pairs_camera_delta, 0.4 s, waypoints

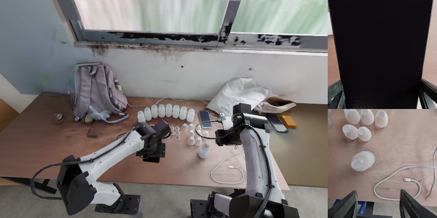R 282 154 644, -2 44 90, 100 -5 4, 53. L -61 224 682, -1 54 84, 100 5 -2, 87. Camera 799, 0 -68 -74

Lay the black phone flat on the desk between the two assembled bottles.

R: position x=+0 y=+0 z=+0 grip=+1 | L: position x=+54 y=+57 z=+45 rotation rx=+2.2 ry=-0.3 rz=-1.4 grip=-41
